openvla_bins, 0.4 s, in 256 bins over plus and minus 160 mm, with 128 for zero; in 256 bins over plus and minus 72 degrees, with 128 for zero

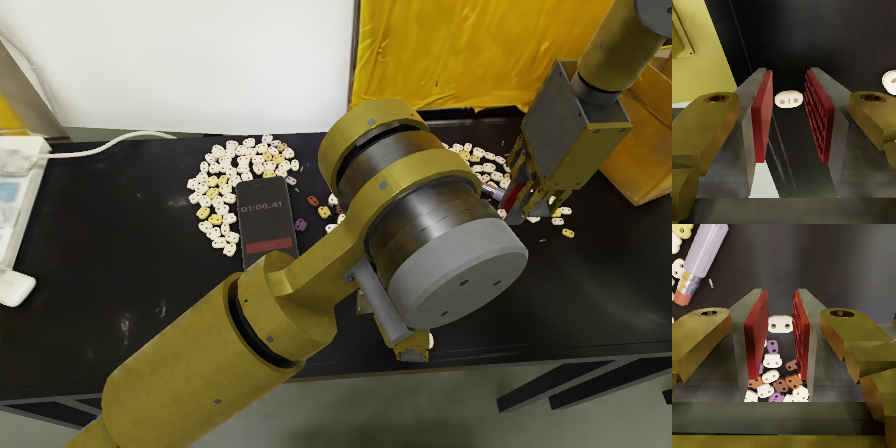R 229 -20 581, -2 51 86, 6 86 -51, 14. L 96 132 541, 21 49 84, 10 -87 48, 19. Camera 559, 2 -51 -86

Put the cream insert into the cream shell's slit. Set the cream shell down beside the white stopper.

128 128 128 128 128 128 39 127 129 129 126 130 123 66
